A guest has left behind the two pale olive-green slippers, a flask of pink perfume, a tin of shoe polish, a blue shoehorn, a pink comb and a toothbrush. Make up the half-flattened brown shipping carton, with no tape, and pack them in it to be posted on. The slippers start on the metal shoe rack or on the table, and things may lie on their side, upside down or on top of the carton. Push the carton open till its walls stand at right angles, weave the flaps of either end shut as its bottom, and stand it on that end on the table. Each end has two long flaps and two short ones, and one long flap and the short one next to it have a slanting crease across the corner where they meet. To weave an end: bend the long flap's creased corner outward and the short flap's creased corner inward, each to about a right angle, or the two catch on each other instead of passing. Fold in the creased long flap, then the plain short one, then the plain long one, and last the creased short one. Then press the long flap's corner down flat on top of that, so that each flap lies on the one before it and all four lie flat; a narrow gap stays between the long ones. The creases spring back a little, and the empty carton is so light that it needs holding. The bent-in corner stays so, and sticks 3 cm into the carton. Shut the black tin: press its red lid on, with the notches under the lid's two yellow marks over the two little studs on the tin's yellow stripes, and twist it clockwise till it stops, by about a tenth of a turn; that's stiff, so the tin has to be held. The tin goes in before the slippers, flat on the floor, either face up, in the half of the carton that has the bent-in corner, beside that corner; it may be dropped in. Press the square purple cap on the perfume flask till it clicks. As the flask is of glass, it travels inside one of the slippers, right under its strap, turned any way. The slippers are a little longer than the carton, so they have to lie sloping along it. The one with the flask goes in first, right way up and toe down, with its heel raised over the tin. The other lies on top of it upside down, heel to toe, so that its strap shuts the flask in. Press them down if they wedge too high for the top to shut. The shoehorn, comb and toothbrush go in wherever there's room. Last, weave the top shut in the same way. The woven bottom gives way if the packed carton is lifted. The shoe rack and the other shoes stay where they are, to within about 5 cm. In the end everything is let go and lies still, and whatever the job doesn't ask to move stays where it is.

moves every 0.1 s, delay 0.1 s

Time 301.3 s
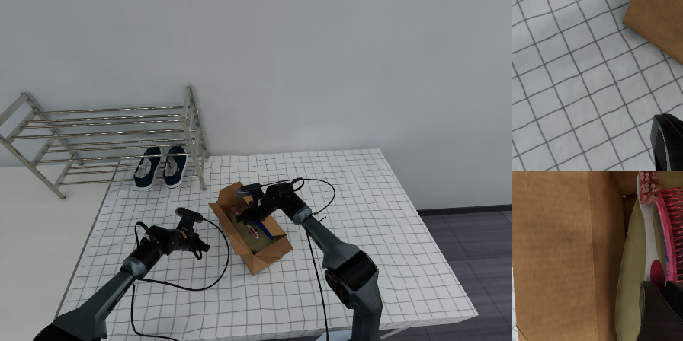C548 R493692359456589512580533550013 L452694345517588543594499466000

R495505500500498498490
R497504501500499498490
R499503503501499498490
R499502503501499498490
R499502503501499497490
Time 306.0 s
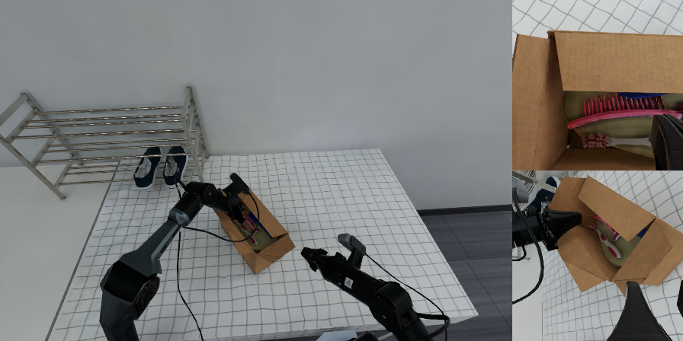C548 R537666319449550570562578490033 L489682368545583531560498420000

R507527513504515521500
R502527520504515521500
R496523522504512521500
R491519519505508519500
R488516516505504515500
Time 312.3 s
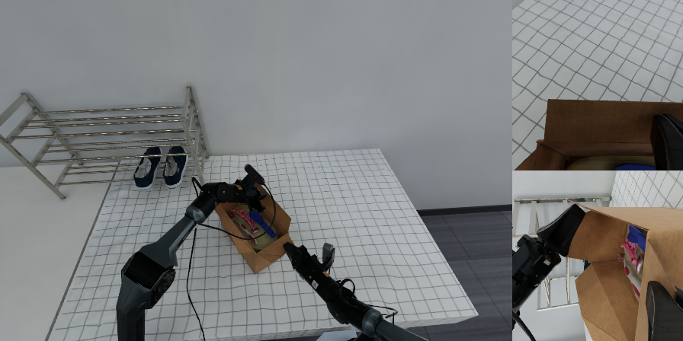C548 R524687338445521581514598485003 L507677378561566544560497420000

L501491457495497506500
L506501457494496507500
L506506456494495507500
L503506456495493507500
L502504456496493507500
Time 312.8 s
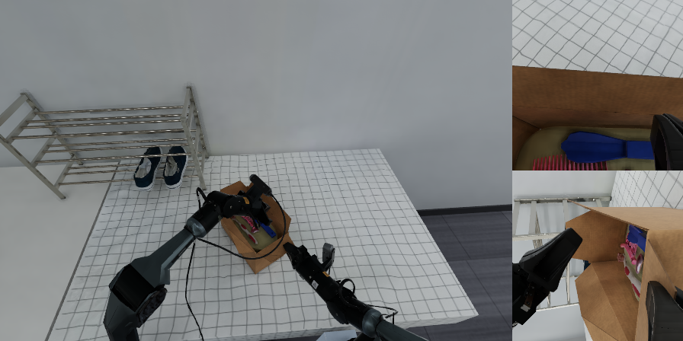C548 R524687338445521581515598485003 L511676361554573542564496423000

L500501457499492506500
L497499457500491505500
L496498458501491505500
L495494459504491502500
L493492459506491501500
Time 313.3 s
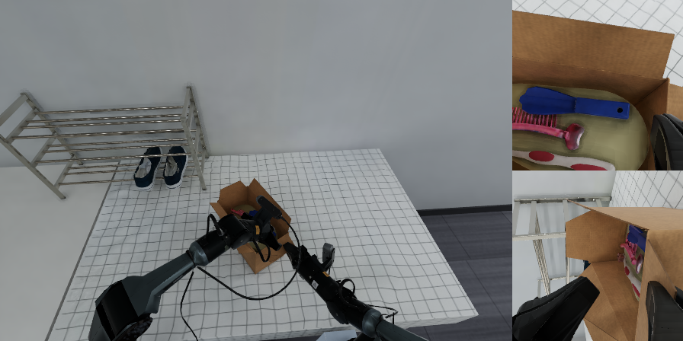C548 R524687338445521581515598485003 L514676342545577546571500430000

L492491460507490500500
L493487462509490495500
L492486463510491492500
L492486467510492491500
L495495470511494488500
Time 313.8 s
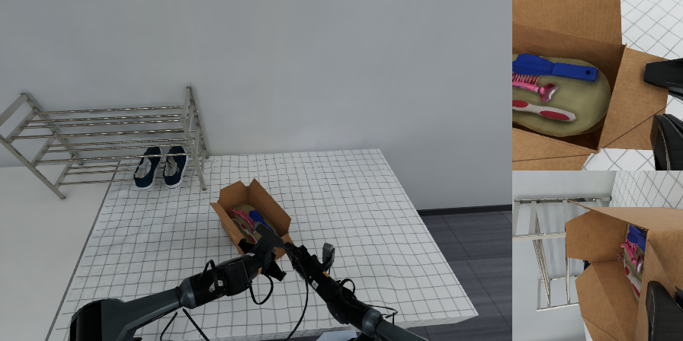C548 R524687338445521581515598485003 L513673324543569558578504438000

L497504472511495486500
L498506481509497488500
L499509491505499492500
L499510499503500496500
L498512501
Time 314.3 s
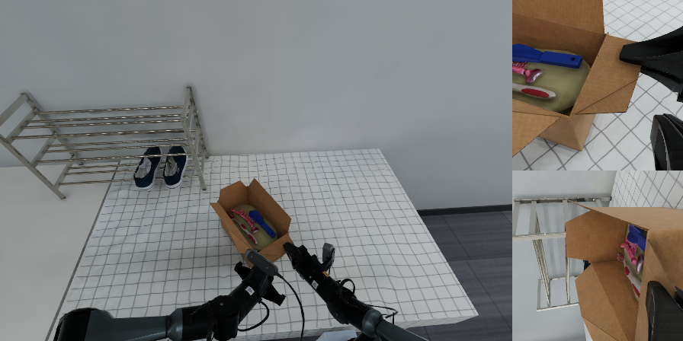C548 R524687338445521581515598485003 L512678315548558565580500440000

L498512501
L498511501
L499510501
L499509501
L499509501
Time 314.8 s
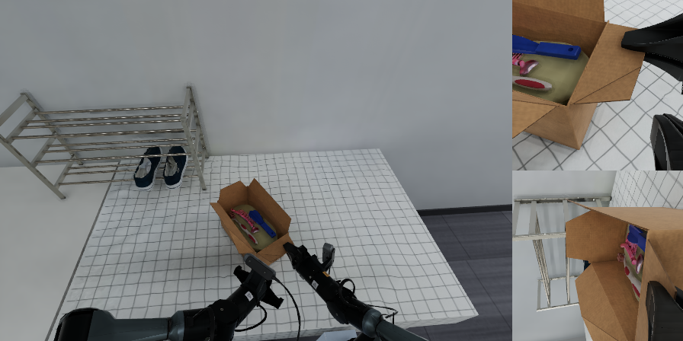C548 R524687338445521581514598485003 L512682315549557565580499441000

L499509501501501501500
L499509501
L499506502
L498504503
L498502503
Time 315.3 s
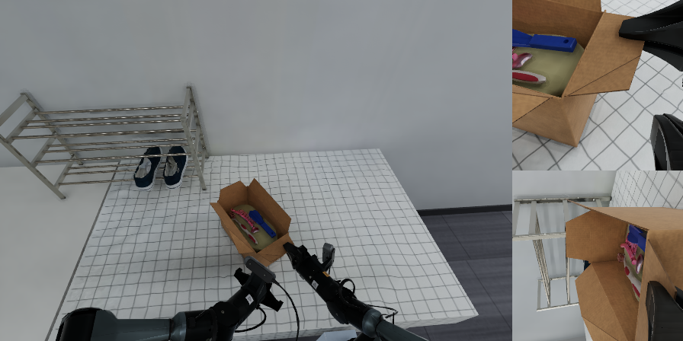C548 R524687338445521581514598485003 L512685314550558564580498439000

L497501504
L498501504
L498501504
L498501503
L498501502
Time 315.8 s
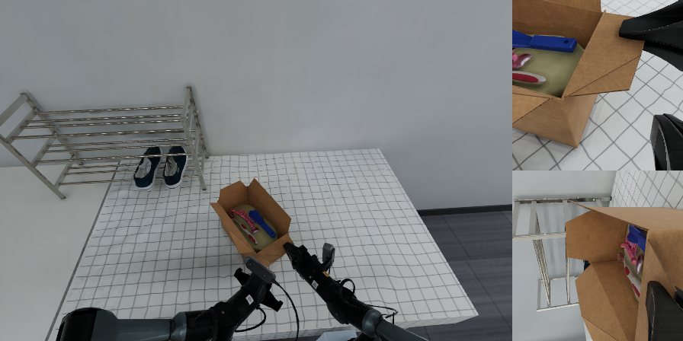C548 R524687338445521581514598485003 L512685314550557565579499439000

L498501502
hold
hold
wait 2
L502507510
L504514521
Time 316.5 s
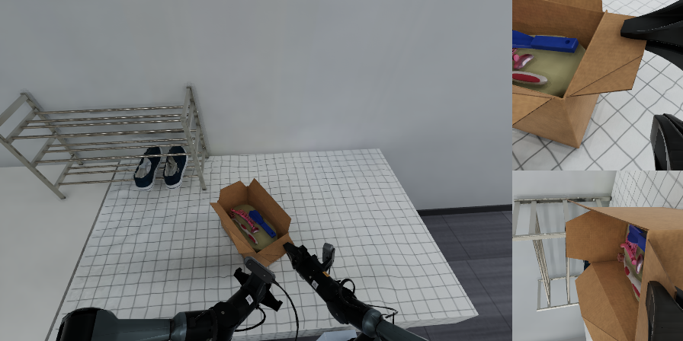C548 R524687338445521581514598485003 L512686316549557565580500440000

L504507522
L504496517
L502482513
L503474510
L503476511
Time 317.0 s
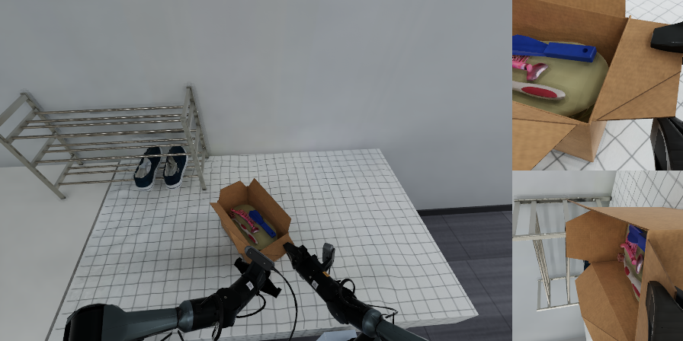C548 R524687338445521581514598485003 L511686324548559565580501440000

L503478512
L503481512
L503484509500501497500
L503487508
L504490508
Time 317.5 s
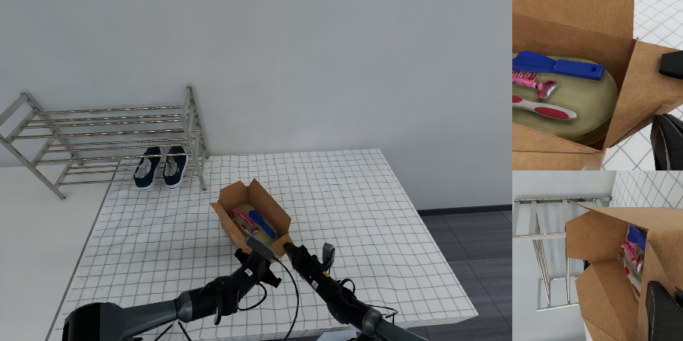C548 R524687338445521581514598485003 L511682328548559565580501440000

L505492508
L506493508
L505495508
L505495505
L505495502
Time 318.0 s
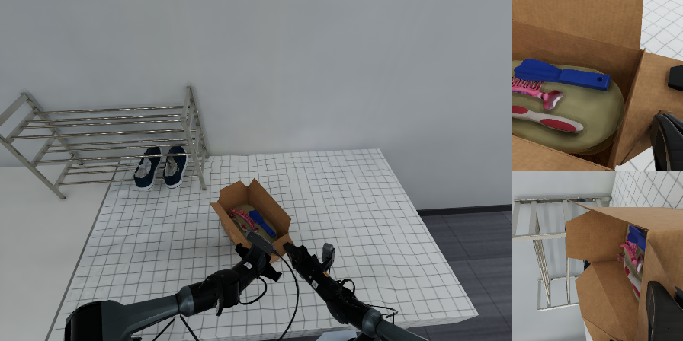C548 R524687338445521581514598485003 L512682332548558565580500440000

L504495500
L504494500
L504495500
L504495499
L503496499
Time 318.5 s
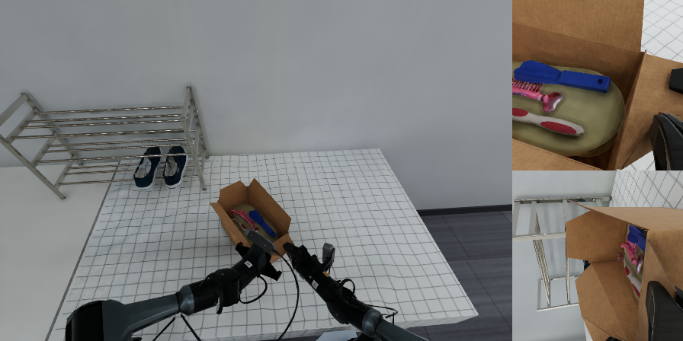C548 R524687338445521581514598485003 L512681332549558565580500440000

L502497499
L501498500
hold
hold
hold
